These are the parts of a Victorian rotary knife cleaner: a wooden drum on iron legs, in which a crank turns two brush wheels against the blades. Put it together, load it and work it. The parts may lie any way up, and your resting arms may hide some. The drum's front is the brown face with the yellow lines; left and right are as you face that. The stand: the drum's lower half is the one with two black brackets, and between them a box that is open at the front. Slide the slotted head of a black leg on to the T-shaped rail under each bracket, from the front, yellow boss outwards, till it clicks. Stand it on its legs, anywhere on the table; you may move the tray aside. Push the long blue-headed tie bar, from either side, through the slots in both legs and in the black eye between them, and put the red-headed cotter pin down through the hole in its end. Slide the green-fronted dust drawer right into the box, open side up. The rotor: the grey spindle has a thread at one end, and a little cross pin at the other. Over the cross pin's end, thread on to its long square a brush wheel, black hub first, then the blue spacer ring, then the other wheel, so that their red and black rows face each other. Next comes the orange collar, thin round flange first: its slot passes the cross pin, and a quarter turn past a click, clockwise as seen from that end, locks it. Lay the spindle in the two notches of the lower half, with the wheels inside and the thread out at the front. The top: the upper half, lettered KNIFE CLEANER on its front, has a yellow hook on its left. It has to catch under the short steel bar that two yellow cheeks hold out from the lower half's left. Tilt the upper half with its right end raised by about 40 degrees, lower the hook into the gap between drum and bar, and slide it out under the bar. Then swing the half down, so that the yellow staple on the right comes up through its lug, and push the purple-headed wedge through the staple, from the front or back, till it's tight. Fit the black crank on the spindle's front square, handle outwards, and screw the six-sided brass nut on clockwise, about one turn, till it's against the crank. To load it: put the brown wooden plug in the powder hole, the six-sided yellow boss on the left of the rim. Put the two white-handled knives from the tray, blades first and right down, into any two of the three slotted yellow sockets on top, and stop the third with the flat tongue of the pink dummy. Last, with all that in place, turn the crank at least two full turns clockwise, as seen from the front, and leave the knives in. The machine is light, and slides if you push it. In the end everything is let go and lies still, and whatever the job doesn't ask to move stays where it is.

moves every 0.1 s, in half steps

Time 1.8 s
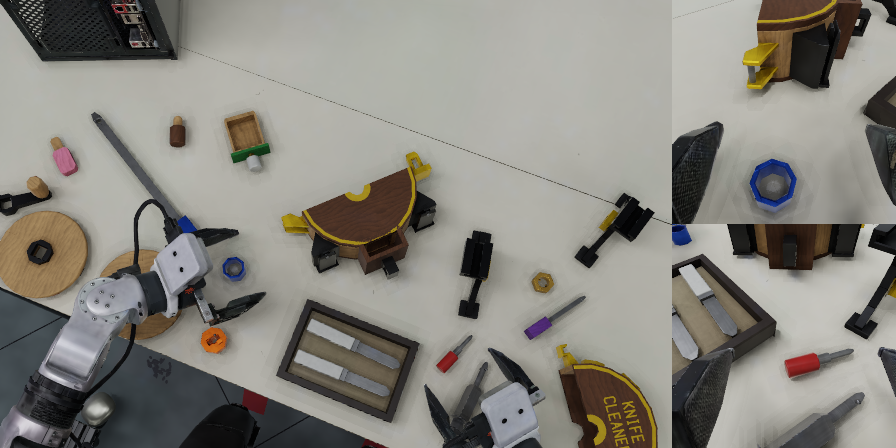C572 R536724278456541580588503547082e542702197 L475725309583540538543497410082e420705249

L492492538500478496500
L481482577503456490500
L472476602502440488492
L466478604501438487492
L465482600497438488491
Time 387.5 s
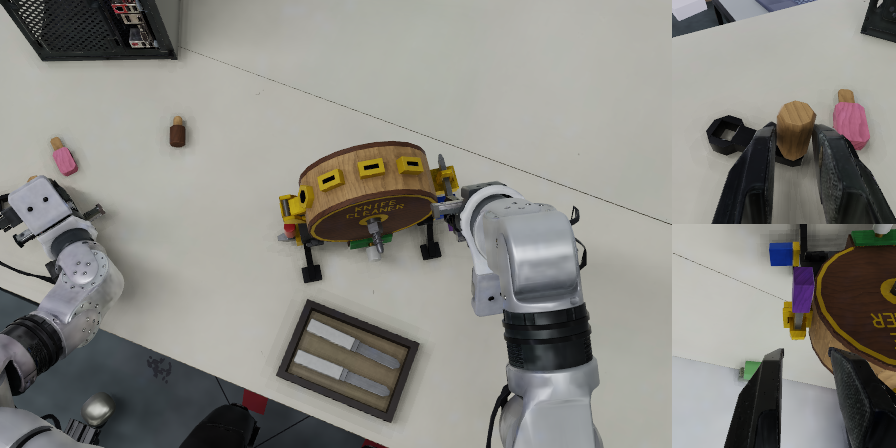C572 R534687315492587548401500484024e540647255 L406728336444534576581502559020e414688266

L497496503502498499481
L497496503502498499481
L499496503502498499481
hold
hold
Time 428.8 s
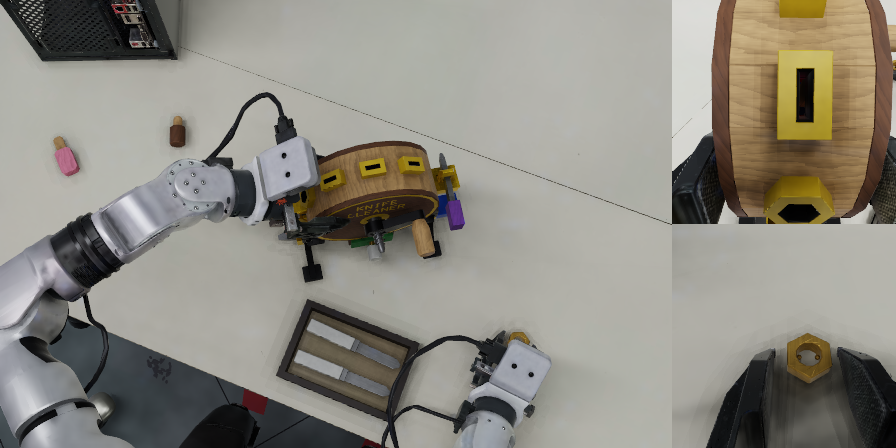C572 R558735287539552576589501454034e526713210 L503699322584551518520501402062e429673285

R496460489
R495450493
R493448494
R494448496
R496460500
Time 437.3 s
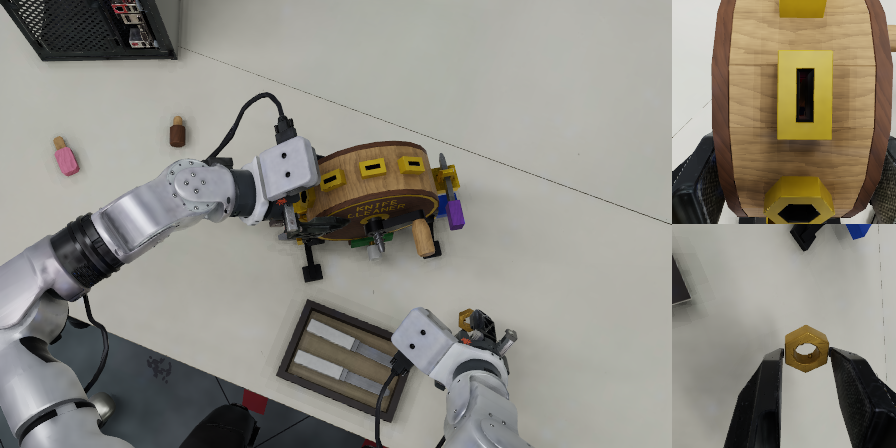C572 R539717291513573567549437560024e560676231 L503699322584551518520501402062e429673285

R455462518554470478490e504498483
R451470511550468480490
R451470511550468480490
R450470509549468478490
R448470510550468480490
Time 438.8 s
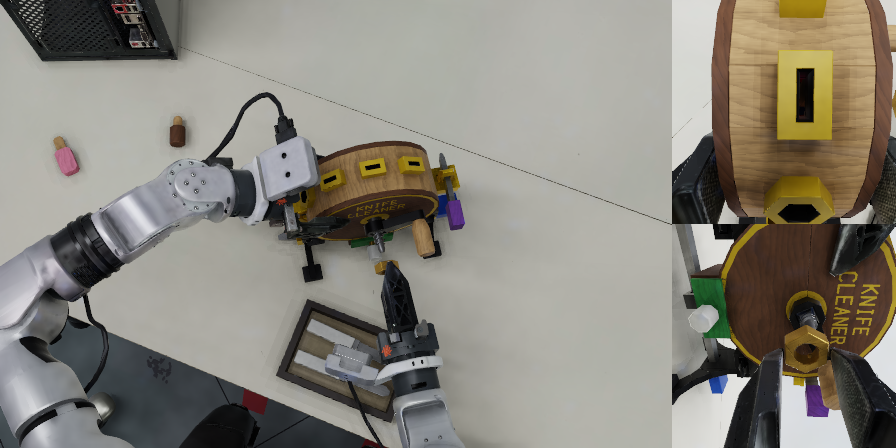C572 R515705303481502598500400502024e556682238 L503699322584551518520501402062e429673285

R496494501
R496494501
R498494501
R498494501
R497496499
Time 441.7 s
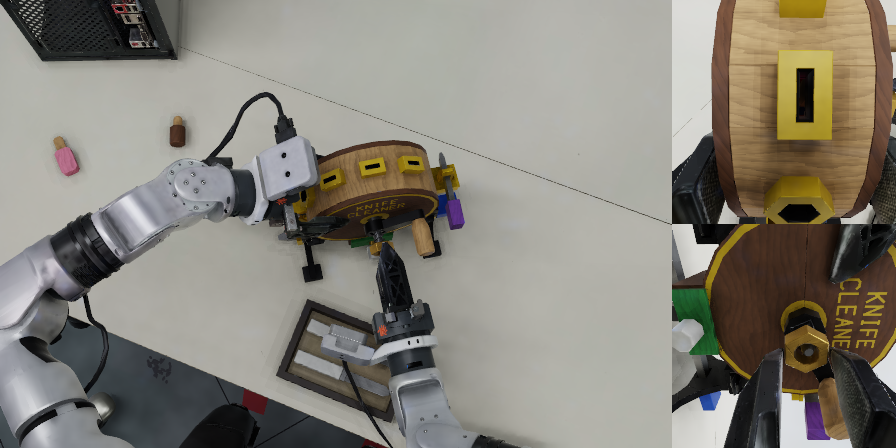C572 R514704308481501598504400501024e554682240 L503699322584551518520501402062e429673285

R497498499486496572490
R498496501481496596490
R498494505480498601490
R498492505481498603490
R500492504481498603490
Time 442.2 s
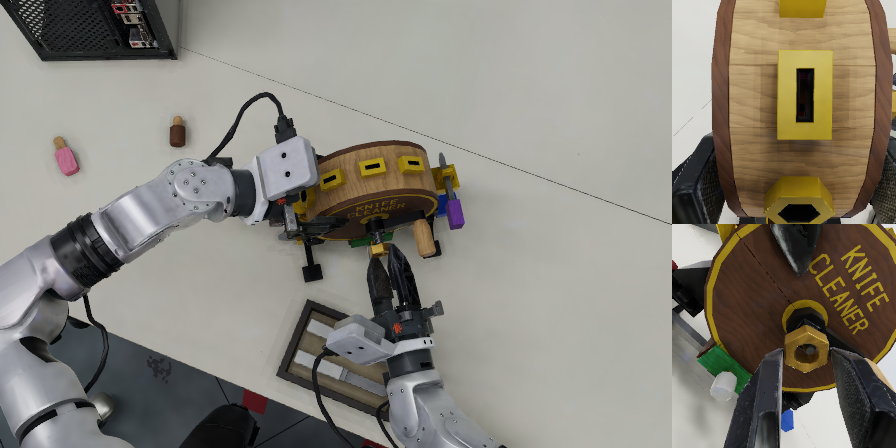C572 R514704308479501598566426514024e555688233 L503699322584551518520501402062e429673285

R499492503481498603490
R501492502481498603490
R501492504481498603490e482542473
R501492504481500603490e478544472
R503490503483500602490
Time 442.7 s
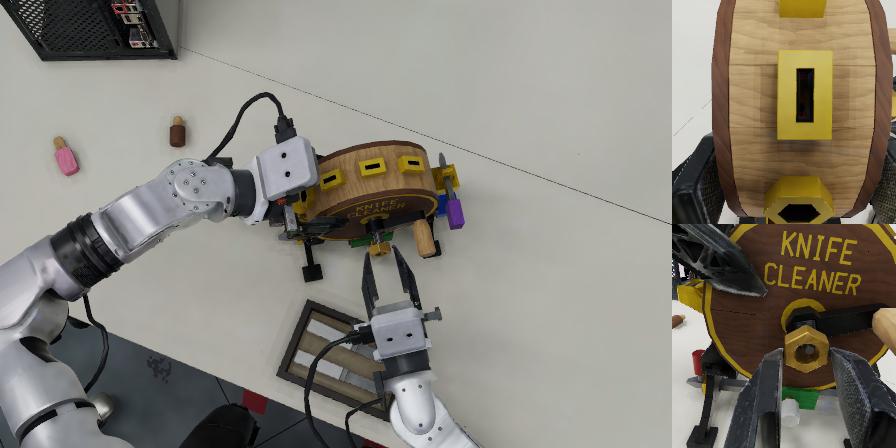C572 R513704308479500598598495521024e552696227 L503699322584551518520501402062e429673285

R503492503482498600490
R505492502481498603490
R505494502481500603490
R505494502479500603490
R503496501479500603490
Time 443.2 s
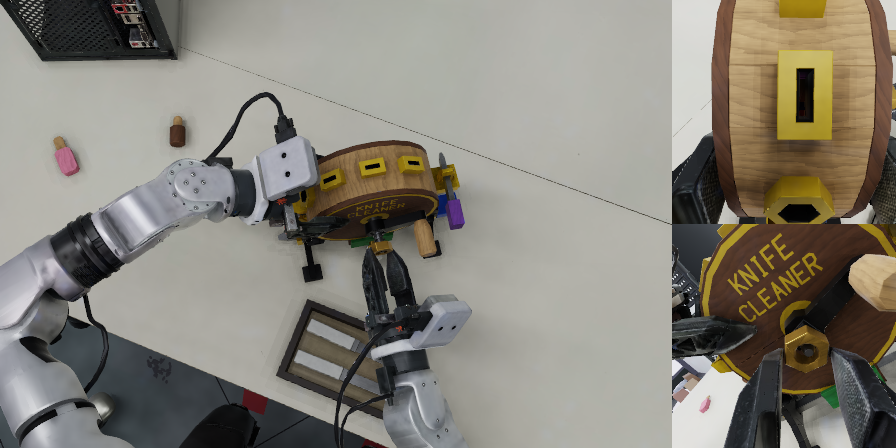C572 R513704308479499598573567516024e546702223 L503699322584551518520501402062e429673285

R503496501479498603490
R503496501479498603490
R503496501481498603490e459532478
R502496499481498603490e428548471
R502496499488500565490
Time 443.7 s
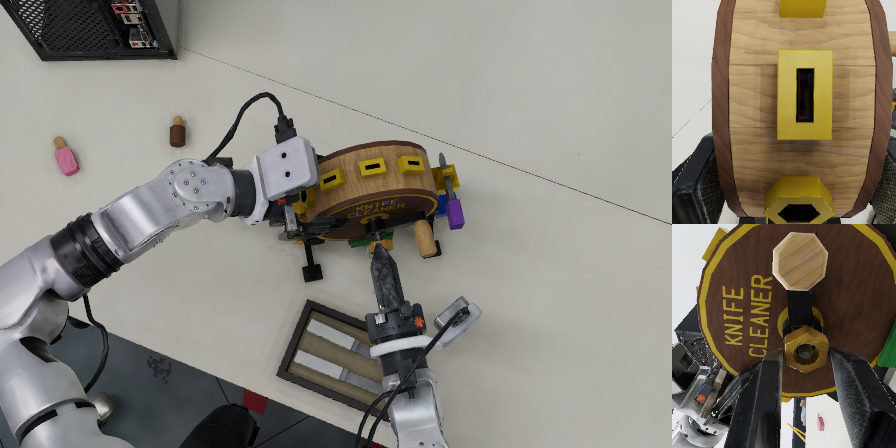C572 R513704309480499598506600502024e538709219 L503699322584551518520501402062e429673285

R504496499494498528490
hold
hold
hold
R499498498501500502517
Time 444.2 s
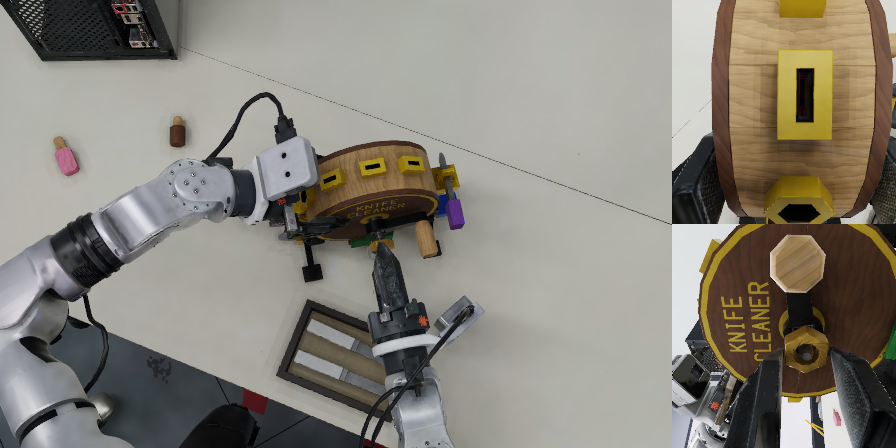C572 R514703309479499598500600501025e535710219 L503699322584551518520501402062e429673285

R499498498501500502517
R497500499501500502513
R492500497
R493500499
R491500499
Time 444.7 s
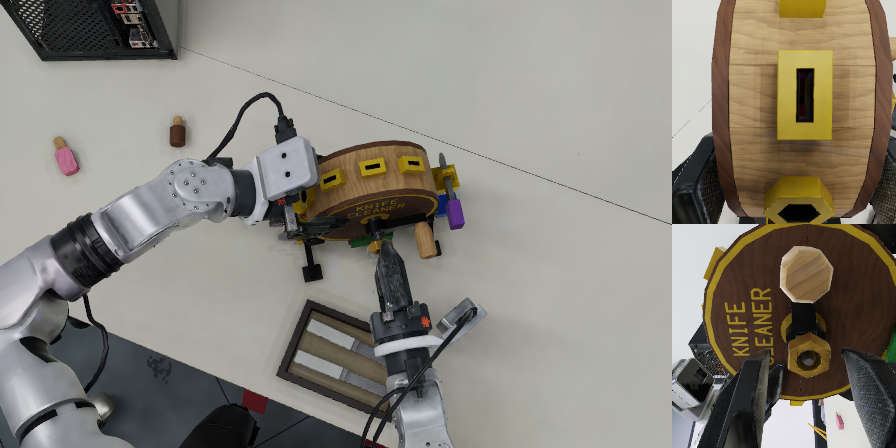C572 R514703309481499598499600501039e536710218 L503699322584551518520501402062e429673285

R494502500
R497498499508500456500
R499496498518502411500
R499496498525502380500
R500498500527502375500
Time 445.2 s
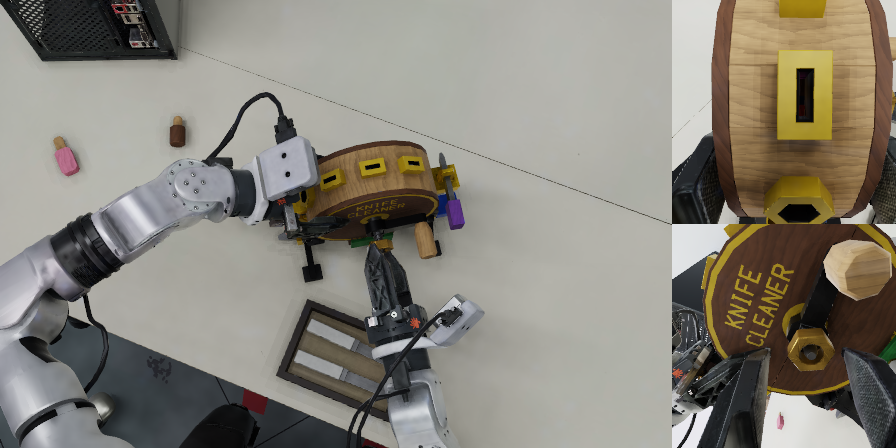C572 R513703308479499598546588511039e540708220 L503699322584551518520501402062e429673285

R502502499527504375500
R503504501527504375500e523482508
R503502501528504372500e523480510
R505502502528504370500
R507502501528504370500
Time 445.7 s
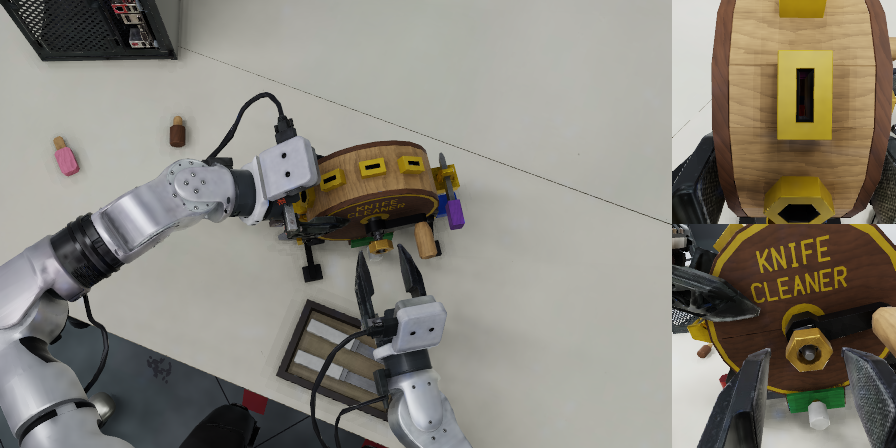C572 R513703308478500598597510522039e547702223 L503699322584551518520501402062e429673285

R504502500528504372500
R504500500529504374500
R504500500529504374500
R507498501529506374500
R510496503531506373500
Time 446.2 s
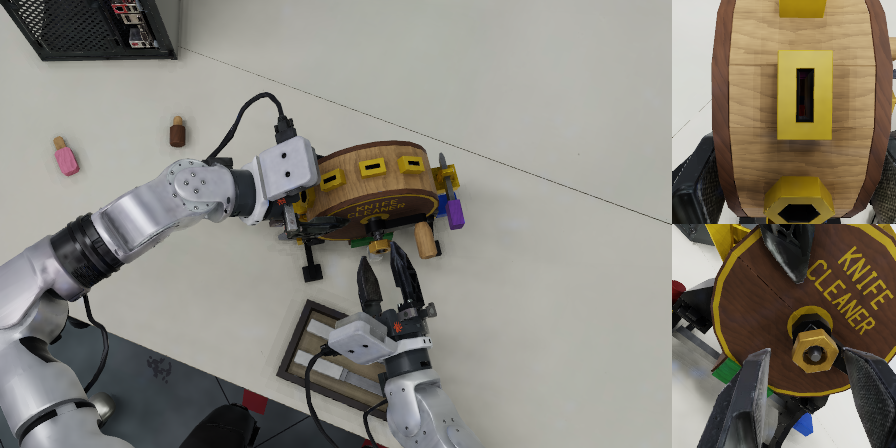C572 R512704308478502597562423515039e553694228 L503699322584551518520501402062e429673285

R512496502531506373500e509476527
R514496503531506373500e505476528
R512492504523506418500
R512488504514504460500
R510490504508504488500
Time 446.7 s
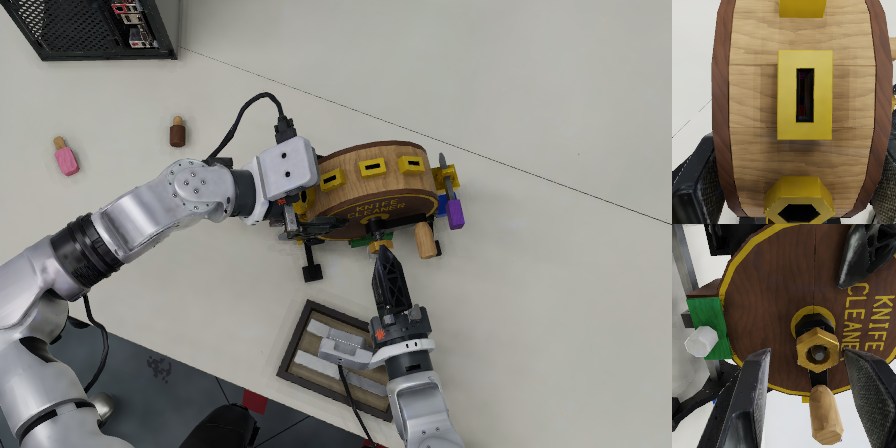C572 R513705307479503598504400504039e554690233 L503699322584551518520501402062e429673285

R507486506507502495500
R507484506507502495500
R507484506507502497500
R507486506506502498500
R506490504
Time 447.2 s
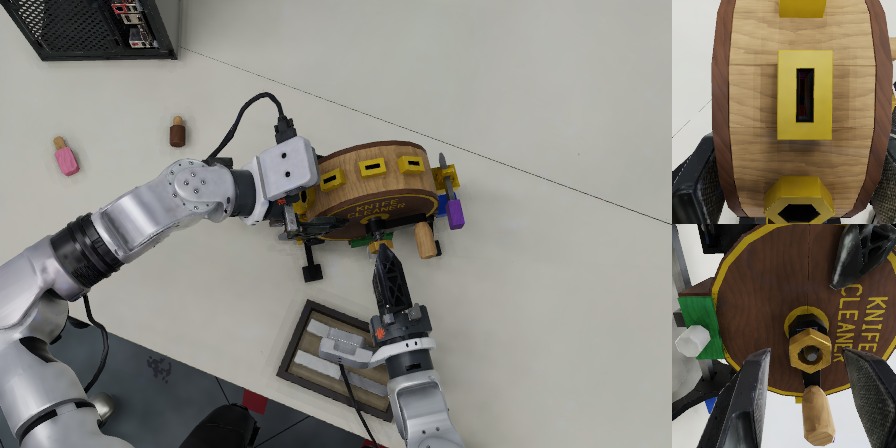C572 R513704308479501598503400502039e554690233 L503699322584551518520501402062e429673285

R505494502
R505498502
hold
hold
hold
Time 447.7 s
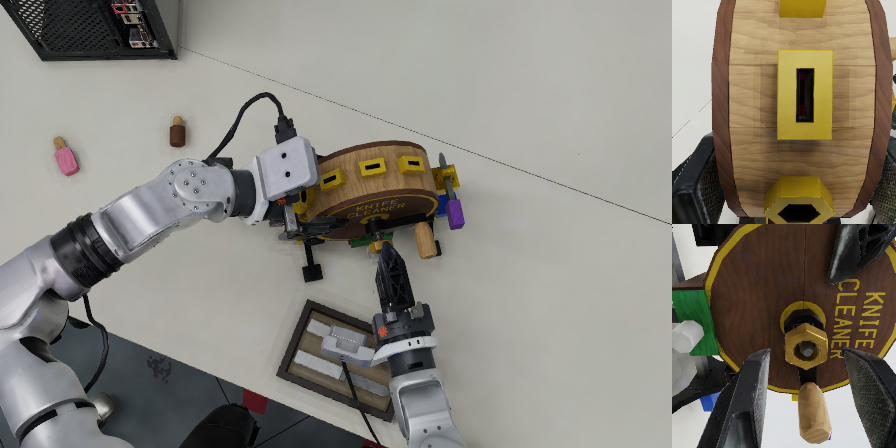C572 R514704308480500598502400501039e554690233 L503699322584551518520501402062e429673285

hold
R499500503501500493500
R498500505505500485500
R497502503504500488461
R496506500500500494461
R496502500499498498476
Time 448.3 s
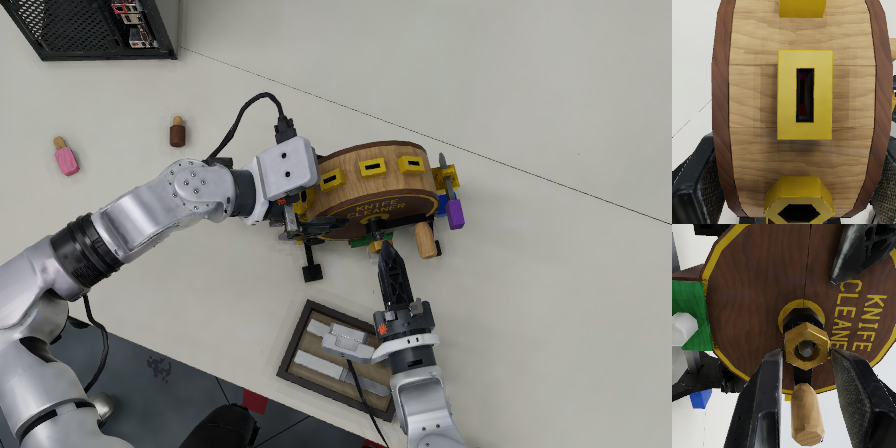C572 R514703309480500598496400499024e554690234 L503699322584551518520501402062e429673285

R496502500500498500477
R496502500500498500477
R496502500493498535490
R496502500484498573490
R496500501479498599490
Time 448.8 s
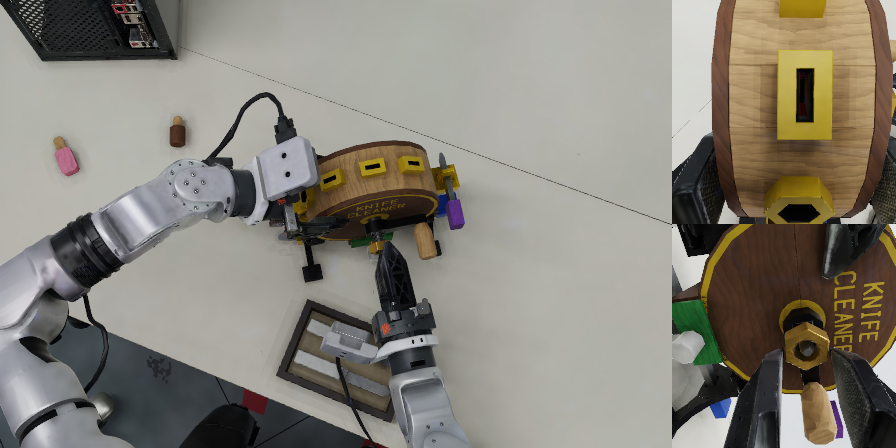C572 R514704309481499598520402503024e553692232 L503699322584551518520501402062e429673285

R494498502477496604490
R496496501478496606490
R496494501479496608490
R496494501481498607490
R496494501481498607490
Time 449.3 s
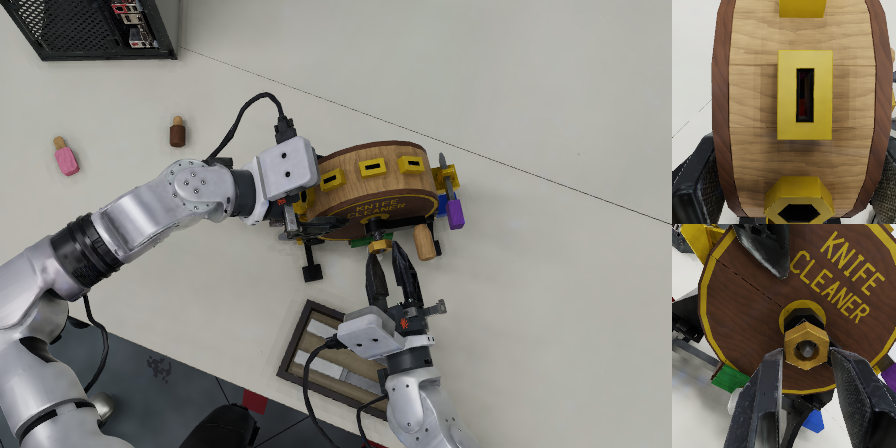C572 R514704309481500598582446516024e550699226 L503699322584551518520501402062e429673285

R496492501481496607490
R498492501481496607490e464538476
R500492500481496607490e461538477
R502492499480498605490
R500492500480498605490
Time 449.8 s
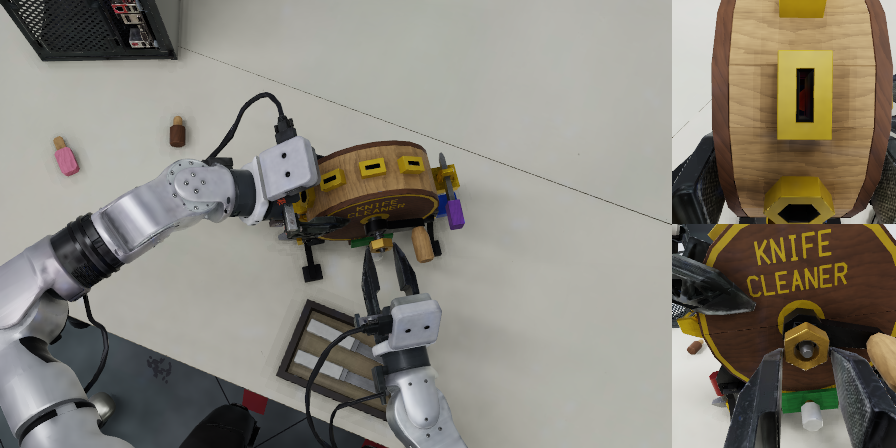C572 R513704309480500598597514520024e543706221 L503699322584551518520501402062e429673285

R500492500481498607490
R500494500481498607490
R503494501481498607490
R502494499481498607490
R500496500479498608490
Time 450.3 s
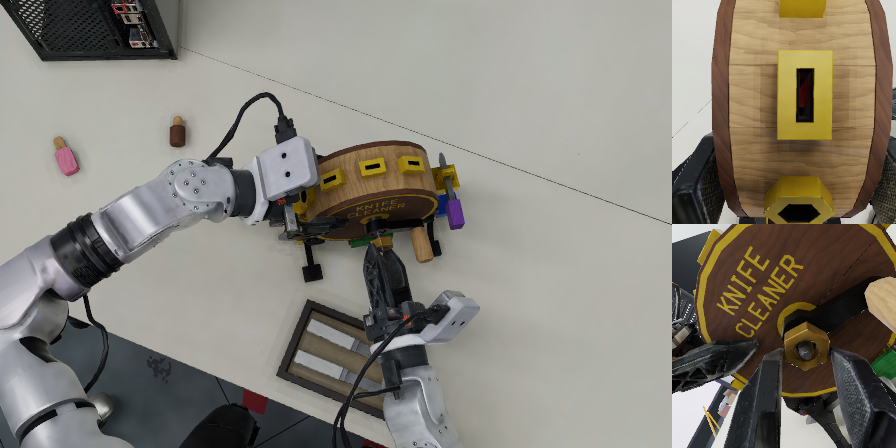C572 R513704309479500598551585511024e535711219 L503699322584551518520501402062e429673285

R503496501479500608490
R503496501479500608490
R502496499485500571490e460514497
R502498499493500535490e473508498
R502498499498500512490
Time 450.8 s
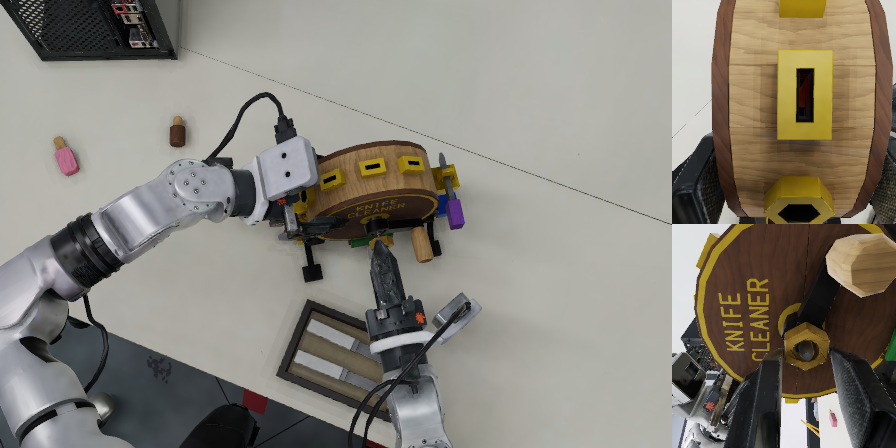C572 R513703309479500598502600500024e527713219 L503699322584551518520501402062e429673285

R502498499500502506490
R502498499500502506517
R502498499500502506517
R499498498500500506513
R486500497501494504500
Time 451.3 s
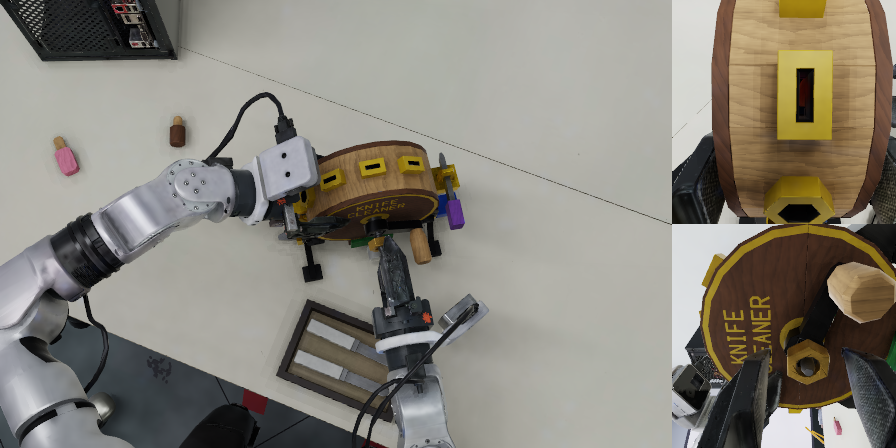C572 R515703310482499598500600501039e527713218 L503699322584551518520501402062e429673285

R486500497
R490500497
R495502498
R497500499509500453500
R499500498518502406500
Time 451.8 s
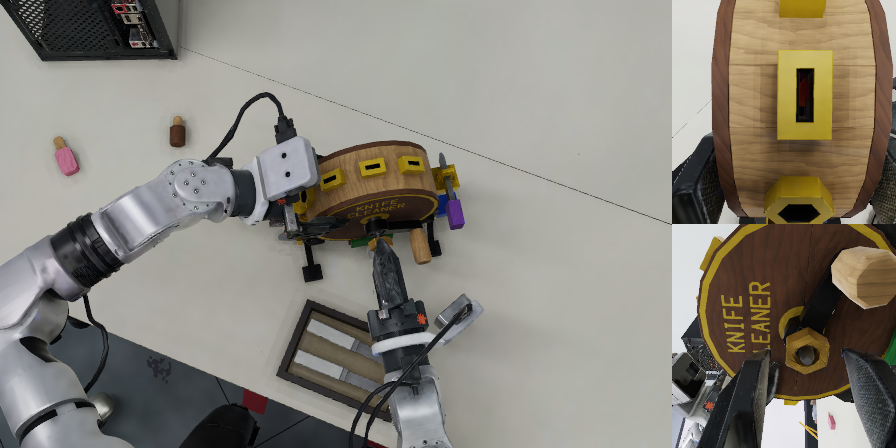C572 R513704309480500598513599503039e529713218 L503699322584551518520501402062e429673285

R499498498525504376500
R497494499529502374500
R500492500529502374500
R503494501529504374500
R503494501531504373500
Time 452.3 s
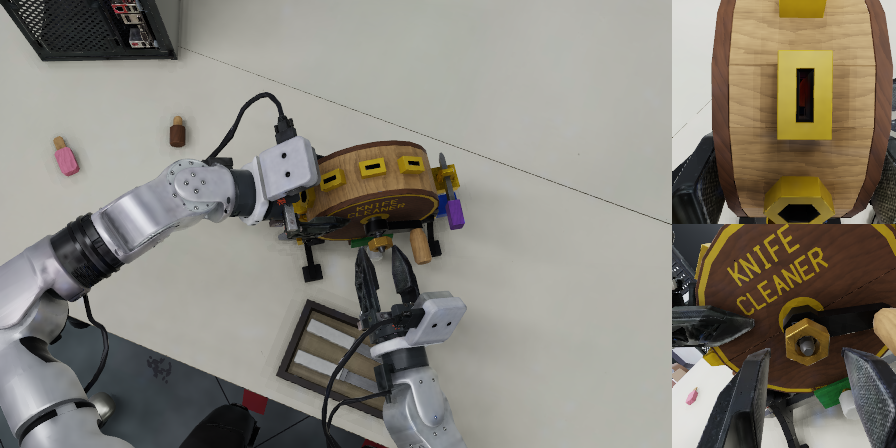C572 R513704309479501598587545519039e539709220 L503699322584551518520501402062e429673285

R504492500531504373500
R506494500531504373500
R504494500529504374500e531476513
R503494501529504374500e528474517
R508492503531504373500
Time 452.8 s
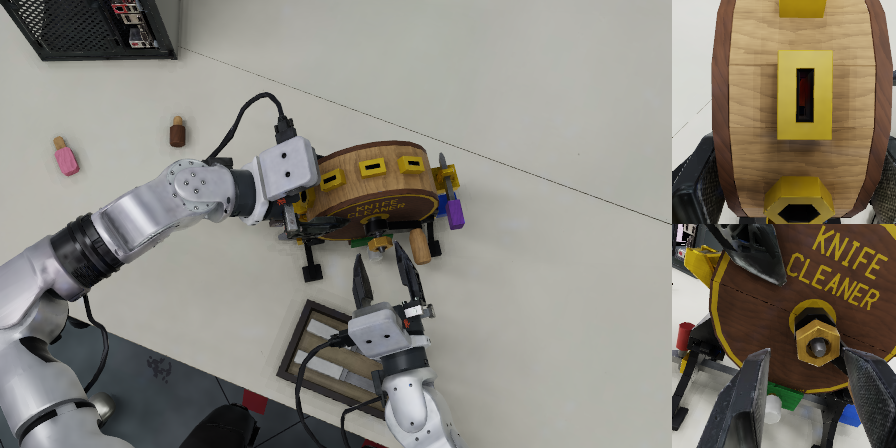C572 R512705309478502598585452520039e546703223 L503699322584551518520501402062e429673285

R510490503531504373500
R510492503531504373500
R510490503532504375500
R508490503532504375500
R507490501523504418500
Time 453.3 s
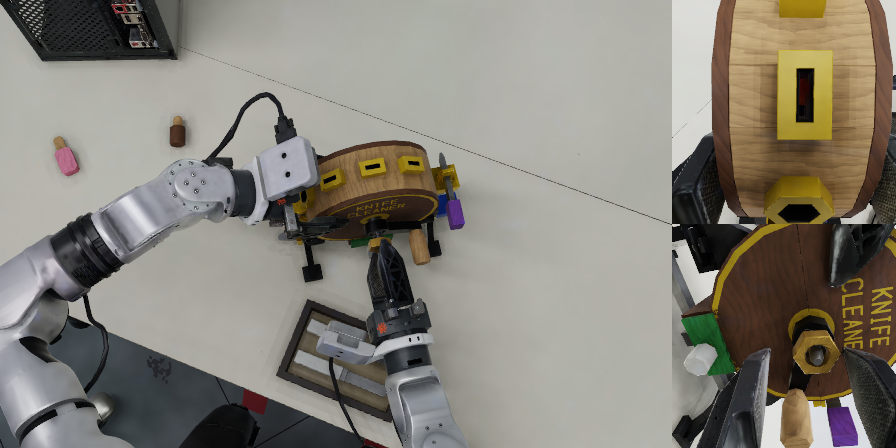C572 R512705309479502598512401505039e552695230 L503699322584551518520501402062e429673285

R509490501514504460500
R510488503508502488500
R509488505507502495500
R509486505505502496500
R509486505505502496500
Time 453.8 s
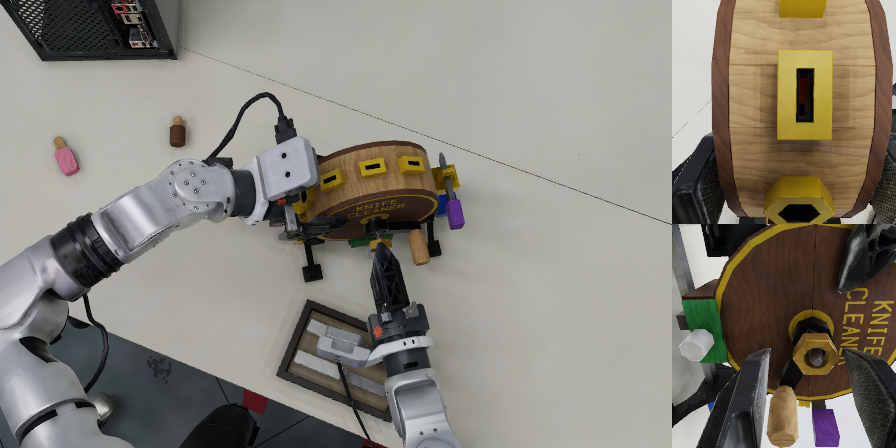C572 R512705308479502598503400502039e552694231 L503699322584551518520501402062e429673285

R509488505505502496500
R507488506
R506490504
R503494503
R501496502
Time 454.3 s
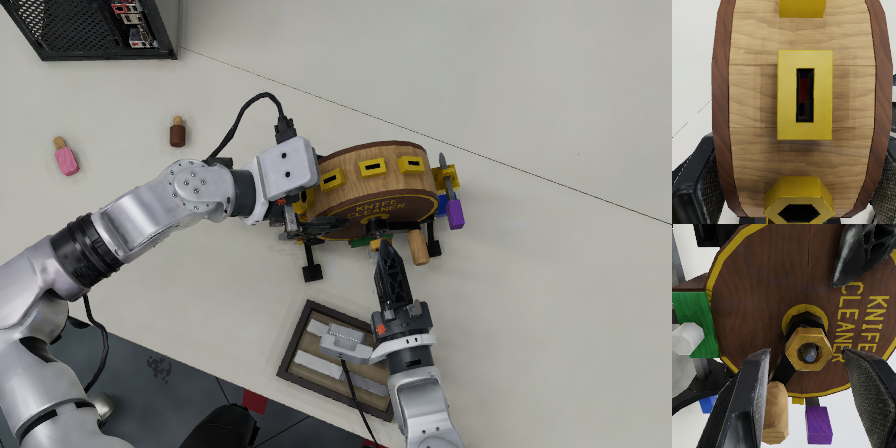C572 R513704309480500598501400501039e552694231 L503699322584551518520501402062e429673285

hold
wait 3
R501498502502500495500
R499498503504500488500
R499500503502500488460
R500506500500500494461
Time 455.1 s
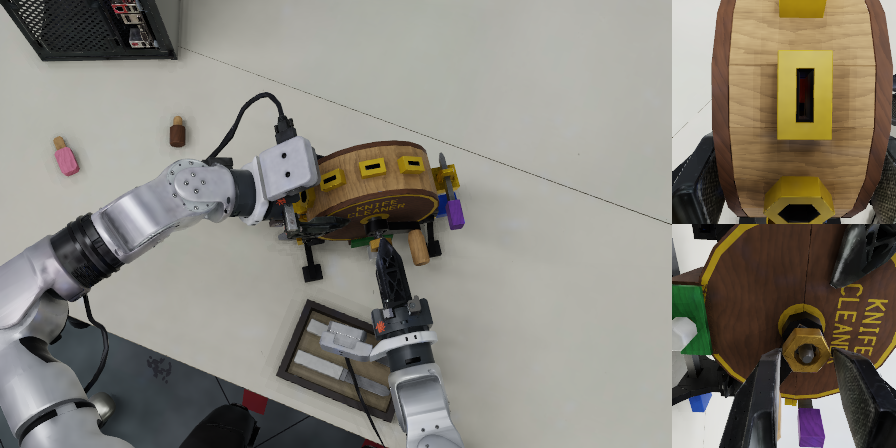C572 R514703309480500598496400499026e552693232 L503699322584551518520501402062e429673285

R499500498501500497474
R497500499502500499474
R499500498500500500474
R497500499493500535490
R497500499486498572490
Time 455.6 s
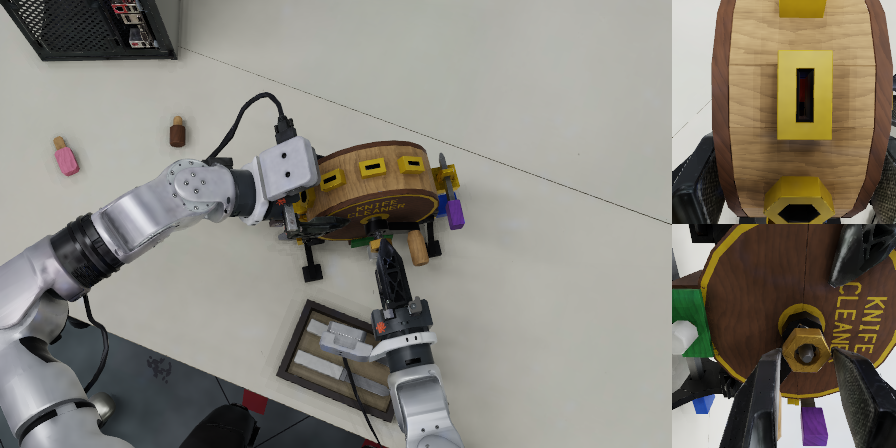C572 R514703309480499598506400500026e552694231 L503699322584551518520501402062e429673285

R498500501479498599490
R499498503477496604490
R499498503478496606490
R499496503478498606490
R498496501478498606490
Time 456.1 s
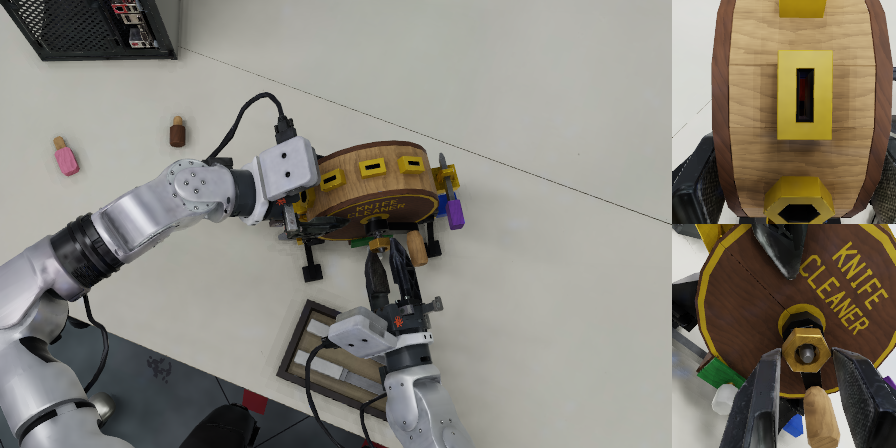C572 R513704310481500598573433514026e548701225 L503699322584551518520501402062e429673285

R498496501478498606490
R498496501481496607490
R499496498481496607490
R499494498481496607490e455532479
R499496498481496607490e452530483
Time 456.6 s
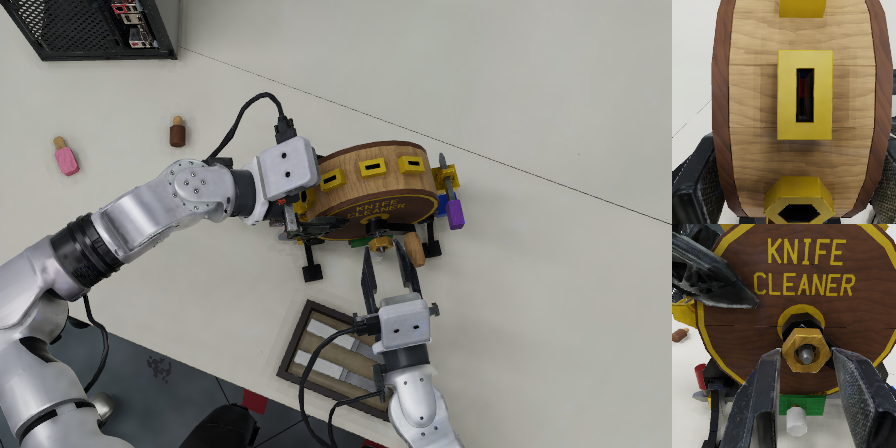C572 R513704310481500598598507519026e540708221 L503699322584551518520501402062e429673285

R499496498481498607490
R497496499480496605490
R497496499478496606490
R497496499479496608490
R499498498479496608490
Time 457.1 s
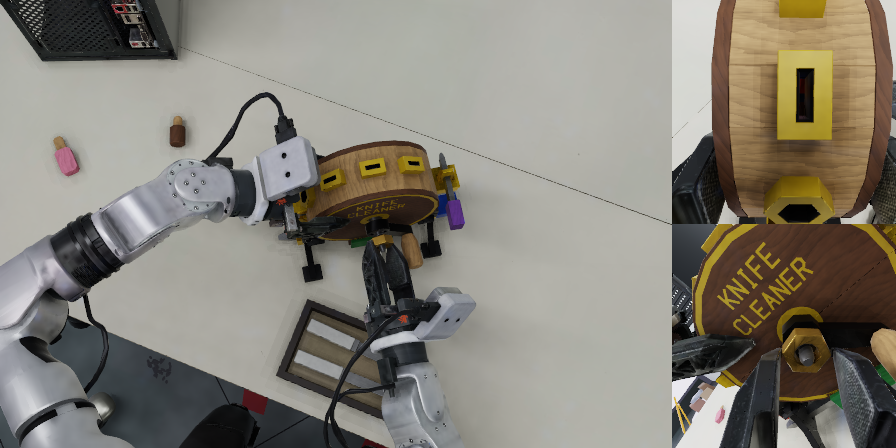C572 R513703310480501598564576512026e531712219 L503699322584551518520501402062e429673285

R499498498481498607490
R499496498481498607490
R499496498481498609490
R499496496489498574490
R499498496495498536490e478504498
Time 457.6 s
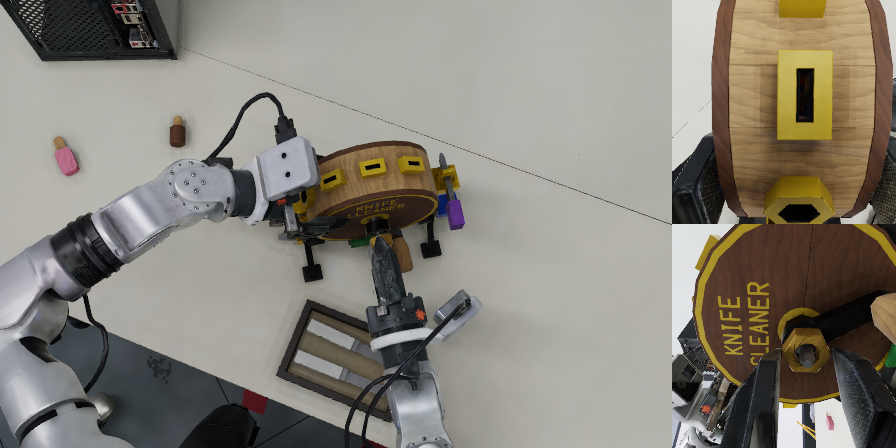C572 R513703310480500598504600501026e523714219 L503699322584551518520501402062e429673285

R499496496499500513490e487502499
R499498496501500508490
R499498496
R499498496
R497496497500500506490
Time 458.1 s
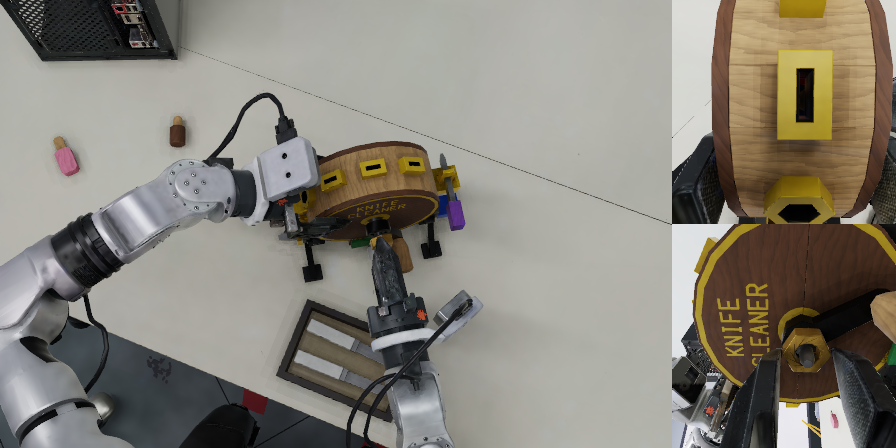C572 R513703310479500598501600500026e522714219 L504699322584551518520501402062e429673286

R497496497
R497496497500500506514
R497496497502500506514
R497496497501500504512
R484496498501494502500
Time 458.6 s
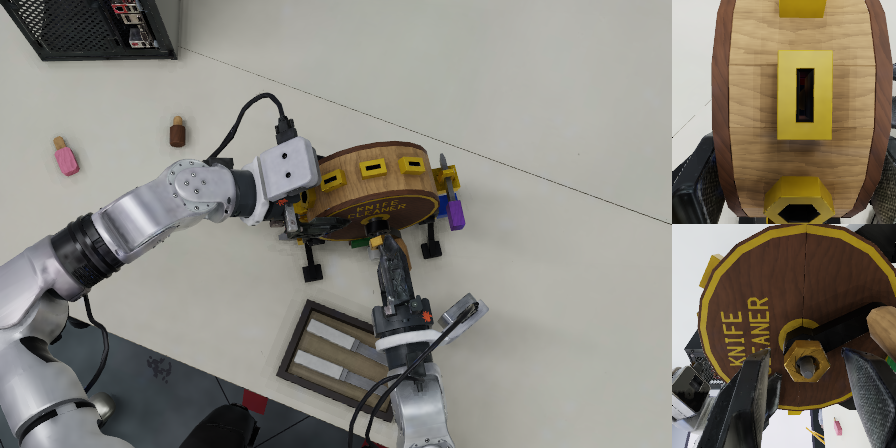C572 R515703310482500598499600500039e522714219 L504699322584551518520501402062e429673286

R487498499
R489500500
R493500499
R497500499512500454500
R497500499521502407500
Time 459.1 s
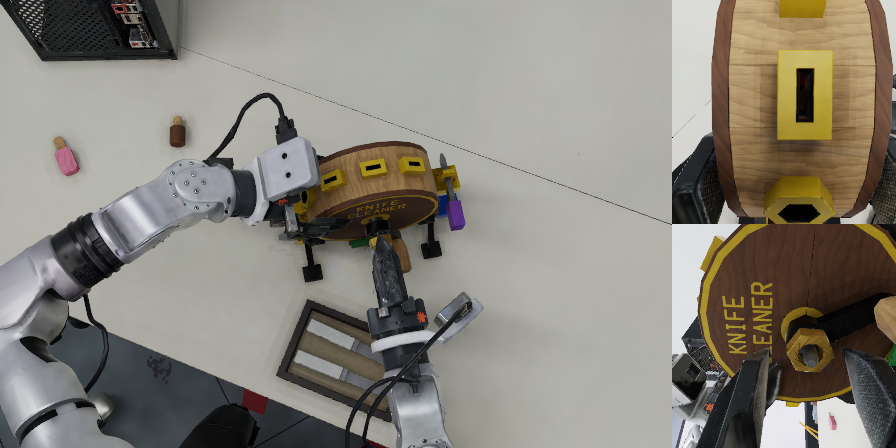C572 R513703310480499598513599503039e524714219 L504699322584551518520501402062e429673286

R499502498526504377500
R497498499527504375500
R503496501527504375500
R503494501529504374500
R504494500529504374500
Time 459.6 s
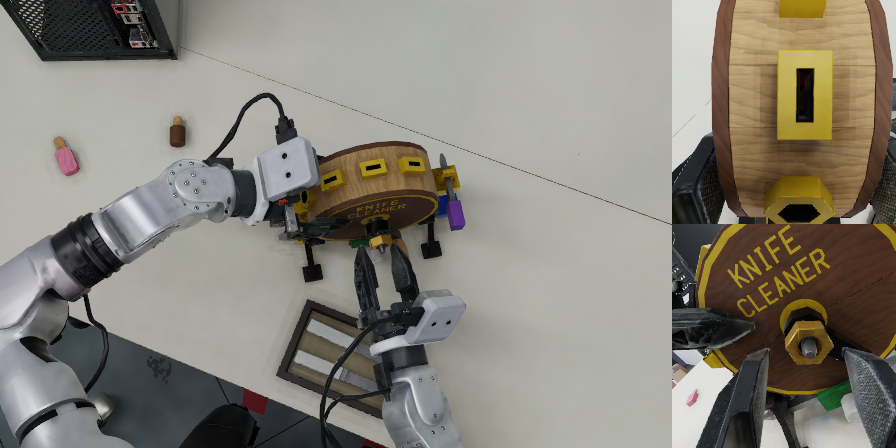C572 R512704309479501598587546519039e534711219 L504699322584551518520501402062e429673286

R504494500531504373500
R505494502531504373500
R505492502532504375500
R507492501530504376500
R507494501529506374500
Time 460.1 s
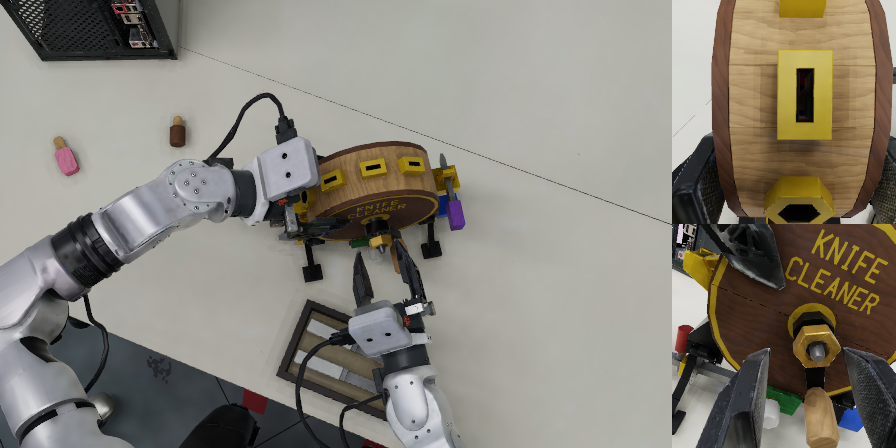C572 R512704309478501597590461521040e544705222 L504699322584551518520501402062e429673286

R508494503531506373500e527472519
R510494503531506373500e523474521
R510492503531504373500
R508490503531504373500
R510488503523504418500
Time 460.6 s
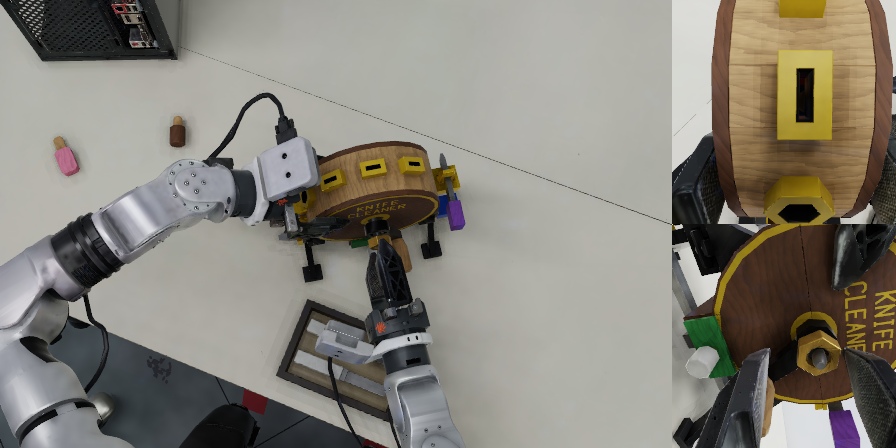C572 R512705309479502598512401505040e550698228 L504699322584551518520501402062e429673286

R510488503515504462500
R512486504509504490500
R511486506507504495500
R511486506507504495500
R511486506505504496500
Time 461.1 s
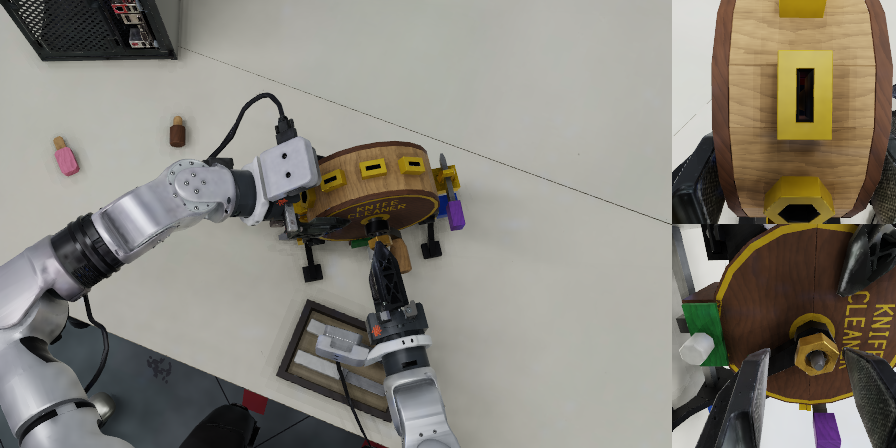C572 R512705309479502598503400502040e550697228 L504699322584551518520501402062e429673286

R509488507506502498500
R509488505
R506492504
R501494502
R501498502
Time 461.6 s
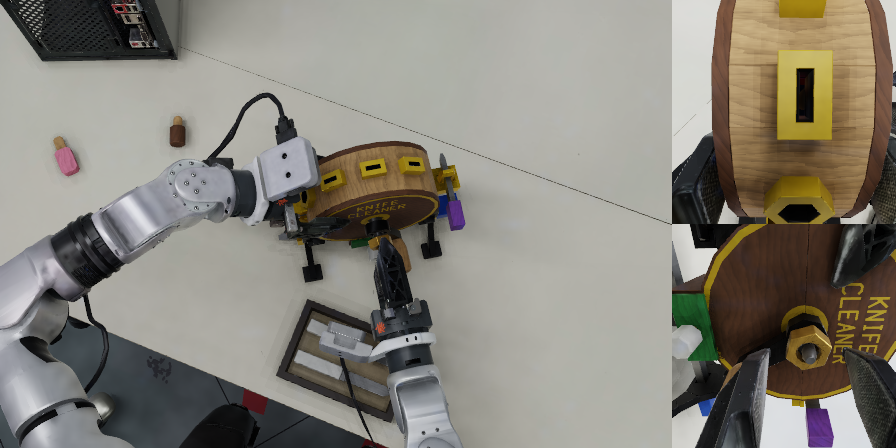C572 R513704309480500598502400500040e551697228 L504699322584551518520501402062e429673286

hold
hold
hold
hold
R500500504494500522500
R500498511489500543500
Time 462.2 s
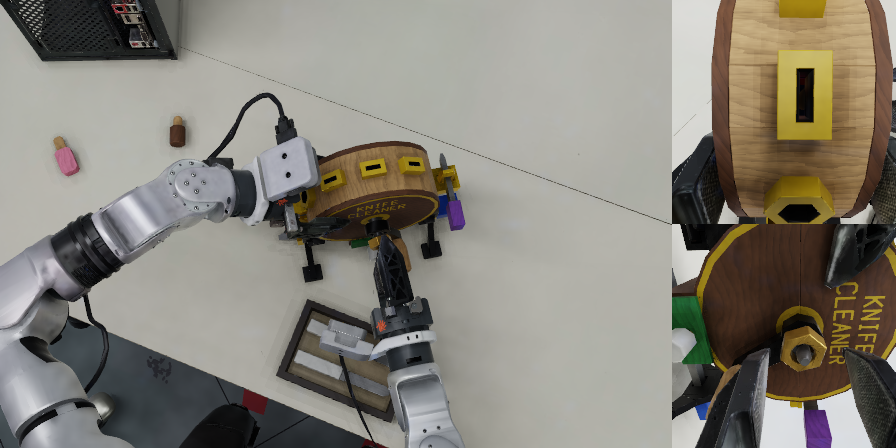C572 R513703310480499598504400500040e550697229 L504699322584551518520501402062e429673286

R501502508492500538460
R500504504495500519460
R500504500499500507475
R500502500500500504477
R500500500499500503477
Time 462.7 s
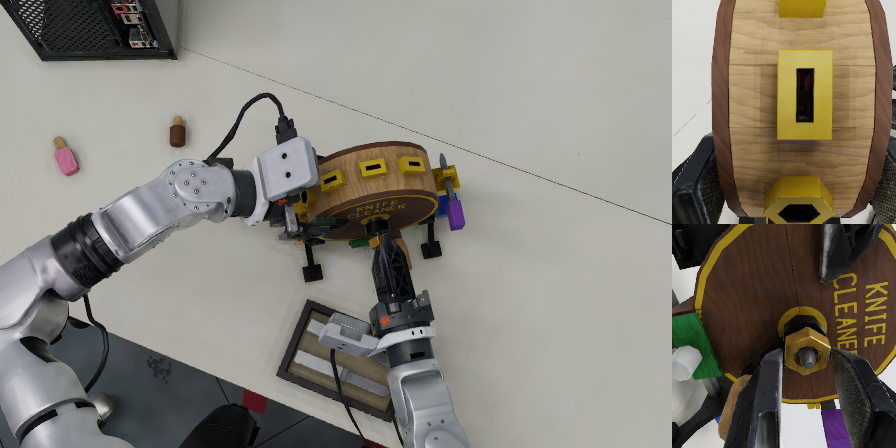C572 R513703311480500598519402504024e550698228 L504699322584551518520501402062e429673286

R500500500499500503477
R500500500492500529490
R500500500488500556490
R499498498485498575490
R500498500484498578490
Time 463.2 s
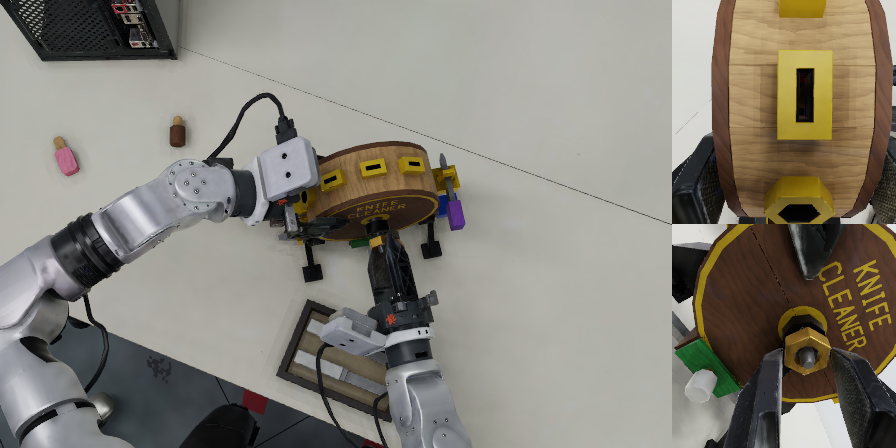C572 R513704311480500598550414510024e547701226 L504699322584551518520501402062e429673286

R498498501484498578490
R497498499485498580490
R499498498485498580490
R499498498486496579490
R499498498486496579490
